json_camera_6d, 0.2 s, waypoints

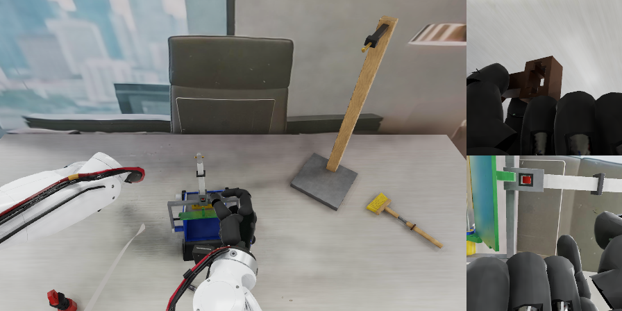R -27 86 617, -55 -77 33, -54 3 -84, 24, tips -17 -131 192, -8 -161 191, -19 -117 104, -8 -115 99, 5 -116 88. L -393 79 765, 13 12 98, -98 15 11, 13, tips -12 145 196, -9 161 189, -13 122 113, 1 121 103, 13 122 90. Camera 695, 0 -69 -73
{"right": {"position": [-0.027, 0.086, 0.617], "rotation": [-0.635, 0.639, 0.433, -0.541, 0.031, -0.840], "gripper": 0.024, "thumb": [-0.017, -0.131, 0.192], "index": [-0.008, -0.161, 0.191], "middle": [-0.019, -0.117, 0.104], "ring": [-0.008, -0.115, 0.099], "little": [0.005, -0.116, 0.088]}, "left": {"position": [-0.393, 0.079, 0.765], "rotation": [0.139, 0.981, -0.135, -0.982, 0.154, 0.112], "gripper": 0.013, "thumb": [-0.012, 0.145, 0.196], "index": [-0.009, 0.161, 0.189], "middle": [-0.013, 0.122, 0.113], "ring": [0.001, 0.121, 0.103], "little": [0.013, 0.122, 0.090]}}

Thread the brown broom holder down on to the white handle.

{"right": {"position": [-0.027, 0.086, 0.617], "rotation": [-0.634, 0.640, 0.433, -0.542, 0.032, -0.840], "gripper": 0.026, "thumb": [-0.016, -0.132, 0.191], "index": [-0.008, -0.160, 0.191], "middle": [-0.019, -0.117, 0.104], "ring": [-0.009, -0.115, 0.098], "little": [0.005, -0.116, 0.088]}, "left": {"position": [-0.356, 0.053, 0.742], "rotation": [0.247, 0.957, -0.151, -0.939, 0.275, 0.204], "gripper": 0.000, "thumb": [-0.012, 0.145, 0.196], "index": [-0.009, 0.161, 0.189], "middle": [-0.013, 0.122, 0.113], "ring": [0.001, 0.121, 0.103], "little": [0.013, 0.122, 0.090]}}
